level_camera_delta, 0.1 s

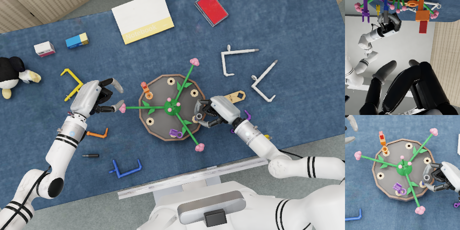R 90 891 82, -91 25 -33, -34 -1 94, 18, tips -20 103 113, -37 119 137, -30 83 79, -44 83 63, -60 81 54. L -150 756 131, 97 21 10, -12 6 99, 23, tips 17 98 119, 42 120 139, 32 81 77, 43 81 61, 56 86 48. Camera 1008, 0 99 10, 100 0 0

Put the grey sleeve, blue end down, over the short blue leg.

R500504499500499500482t500500500i500500500 L500500500500500500504t500500499i500499500
